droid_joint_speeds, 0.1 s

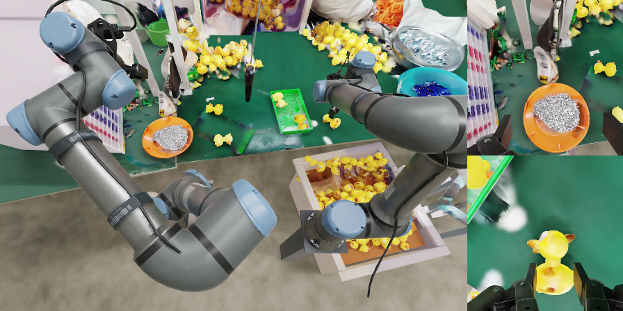R joints -87 -103 -115 -52 90 -45, 511 -411 69, 0 0 -100, 74 -68 0, 39. L joints -45 -54 -110 -84 71 39, 376 370 418, 48 1 -88, 2 -100 0, 88. Camera -189 39 1001, 46 1 -89, 1 -100 0

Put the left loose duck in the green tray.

[0.00, 0.00, 0.00, 0.00, 0.00, 0.00, 0.53, 0.00, 0.00, 0.00, 0.00, 0.00, 0.00, 0.00]
